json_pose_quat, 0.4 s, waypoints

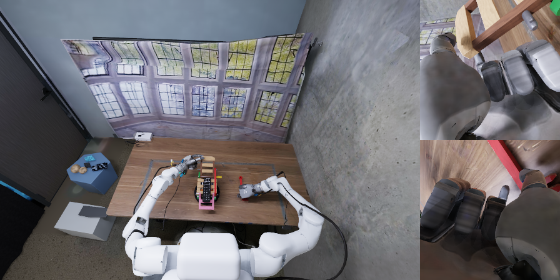R 479 -243 27, 48 1 -88, 3 -100 0, 25, tips -52 -151 232, -49 -184 232, -23 -147 130, -4 -151 127, 16 -156 123. L 643 56 240, 2 -100 -1, 72 2 -70, 38, tips -71 142 224, -69 189 224, -30 149 127, -9 149 125, 11 154 120. Camera -87 5 1293, 65 0 -76, 2 -100 1
{"right": {"position": [0.479, -0.243, 0.027], "rotation": [0.003, -0.969, -0.013, -0.248], "gripper": 0.025, "thumb": [-0.052, -0.151, 0.232], "index": [-0.049, -0.184, 0.232], "middle": [-0.023, -0.147, 0.130], "ring": [-0.004, -0.151, 0.127], "little": [0.016, -0.156, 0.123]}, "left": {"position": [0.643, 0.056, 0.240], "rotation": [0.280, 0.270, 0.656, -0.647], "gripper": 0.038, "thumb": [-0.071, 0.142, 0.224], "index": [-0.069, 0.189, 0.224], "middle": [-0.030, 0.149, 0.127], "ring": [-0.009, 0.149, 0.125], "little": [0.011, 0.154, 0.120]}}

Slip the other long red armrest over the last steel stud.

{"right": {"position": [0.486, -0.243, 0.015], "rotation": [0.003, -0.969, -0.012, -0.249], "gripper": 0.024}, "left": {"rotation": [0.280, 0.277, 0.654, -0.646], "gripper": 0.041, "thumb": [-0.071, 0.143, 0.224]}}
